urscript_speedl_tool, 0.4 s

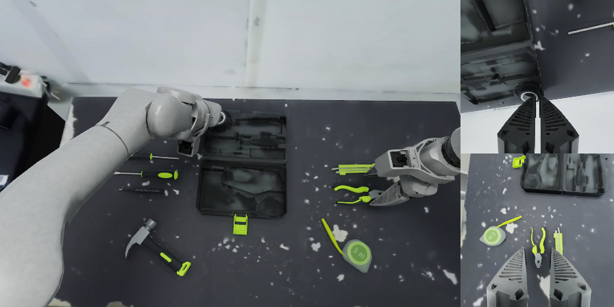R 350 727 191, -16 99 0, -1 0 100, 64. L -66 752 418, 12 87 48, -97 -1 26, 9. Camera 808, -1 93 37, 100 1 0

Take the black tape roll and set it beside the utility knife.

speedl(in_tool([0.000, 0.000, 0.000, 0.00, 0.00, 0.00]), a=5) # right
rq_move(117) # right
speedl(in_tool([0.000, -0.001, -0.001, 0.00, 0.00, 0.00]), a=5) # left
rq_move(249) # left
